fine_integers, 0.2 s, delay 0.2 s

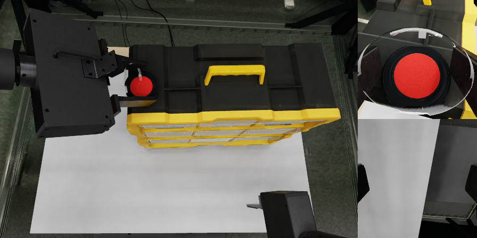R 296 -237 146, -2 13 -99, -100 -8 1, 84. L 558 9 336, 21 -74 -63, -97 -26 -1, 59. Camera 395 -39 693, 27 -4 -96, -1 -100 4
29650,-23743,14604,-22390,20735,1575,8432,55824,866,33620,19422,-14998,9286,5933

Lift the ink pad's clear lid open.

29526,-23538,14433,-22477,20677,1606,8431,55804,874,33115,19472,-15025,9222,5714
